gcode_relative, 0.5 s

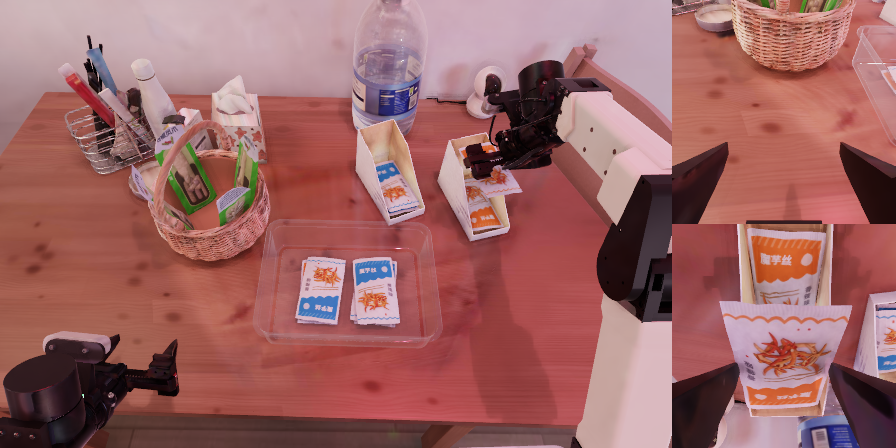R 516 -300 125, 40 8 -91, -22 98 -1, 68. L 216 271 91, 81 -14 -57, -13 -99 6, 88. Camera -20 0 696, 59 -2 -80, -3 -100 0

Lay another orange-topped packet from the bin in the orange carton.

T1 G91 G1 X-0.4 Y-0.6 Z-16.4 A0.0 B-0.4 C0.0 S78.8
